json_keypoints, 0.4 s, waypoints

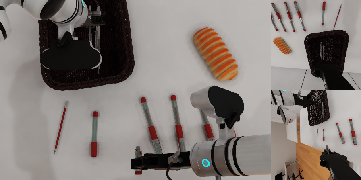R 214 0 138, -1 71 -70, 2 -70 -71, 13. L 516 115 122, 33 -8 -94, 0 100 -9, 3. Camera 150 -2 848, 28 2 -96, 2 -100 -1
{"right": {"points": [214.4, -84.8, 222.6, 213.4, 12.0, 149.9, 213.9, -11.2, 126.4]}, "left": {"points": [476.7, 124.8, 235.3, 515.7, 126.5, 121.2, 515.7, 103.5, 123.2]}}

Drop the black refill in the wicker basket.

{"right": {"points": [214.8, -84.8, 222.8, 213.7, 7.5, 145.4, 214.0, -6.6, 131.2]}, "left": {"points": [468.2, 127.1, 238.4, 506.2, 135.6, 123.4, 505.9, 99.6, 126.3]}}
